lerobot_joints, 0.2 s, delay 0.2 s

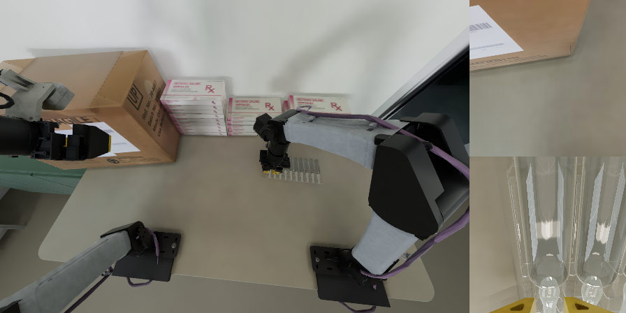R joints 36 118 83 -62 -5 39, 277 -94 24, -14 -1 -99, -6 -100 1, 14. L joints 21 64 90 -90 10 19, 198 357 308, 47 0 -88, 0 -100 0, 94. Camera 51 9 555, 47 7 -88, 8 -100 -4
{"right_j1.pos": 35.7, "right_j2.pos": 118.4, "right_j3.pos": 83.2, "right_j4.pos": -61.6, "right_j5.pos": -4.7, "right_j6.pos": 39.0, "right_grip.pos": 15, "left_j1.pos": 20.8, "left_j2.pos": 63.6, "left_j3.pos": 90.2, "left_j4.pos": -89.9, "left_j5.pos": 9.6, "left_j6.pos": 18.6, "left_grip.pos": 100}

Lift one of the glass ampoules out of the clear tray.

{"right_j1.pos": 35.7, "right_j2.pos": 118.6, "right_j3.pos": 82.2, "right_j4.pos": -60.6, "right_j5.pos": -4.7, "right_j6.pos": 39.0, "right_grip.pos": 14, "left_j1.pos": 20.8, "left_j2.pos": 63.6, "left_j3.pos": 90.2, "left_j4.pos": -89.9, "left_j5.pos": 9.6, "left_j6.pos": 18.6, "left_grip.pos": 100}
